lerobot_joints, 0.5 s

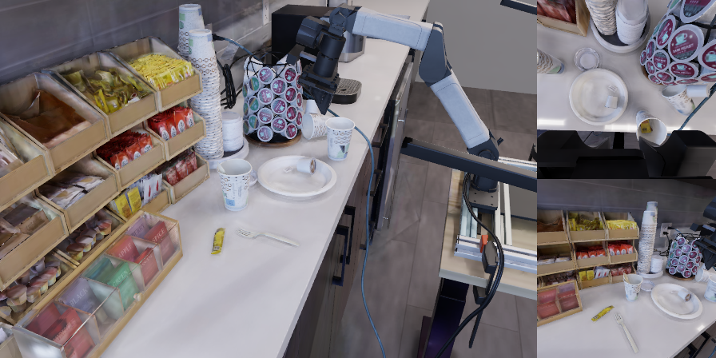R joints 3 128 138 -83 1 -3, 444 17 194, 29 -1 -96, 9 -100 3, 52. Camera 119 1219 681, 33 -80 -50, -92 -38 0
{"j1.pos": 3.1, "j2.pos": 128.4, "j3.pos": 137.8, "j4.pos": -82.6, "j5.pos": 1.4, "j6.pos": -2.8, "grip.pos": 70}

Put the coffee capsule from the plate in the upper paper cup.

{"j1.pos": 7.6, "j2.pos": 125.9, "j3.pos": 118.2, "j4.pos": -66.0, "j5.pos": 2.6, "j6.pos": 7.0, "grip.pos": 77}
